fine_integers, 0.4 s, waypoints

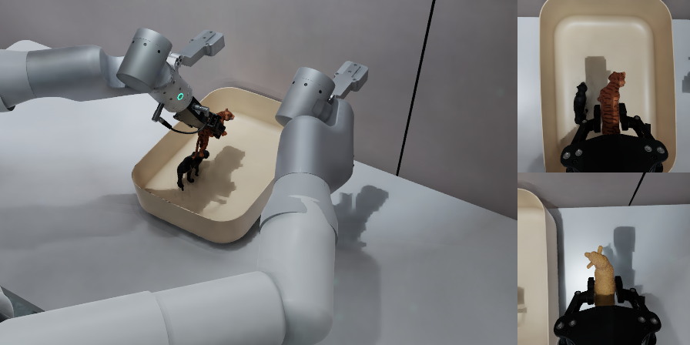R 652 -250 140, 50 1 -86, 2 -100 0, 28. L 611 -16 145, 51 -6 -86, 5 -99 10, 25. Camera -129 -573 931, 61 37 -70, 52 -86 0
65161,-24964,14013,-30295,-388,-8164,2825,61115,-1598,14542,29449,1165,8040,2494

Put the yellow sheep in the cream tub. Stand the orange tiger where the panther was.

60805,-8928,12906,-30202,-416,-8200,1447,64040,14778,12968,29461,1665,8035,904
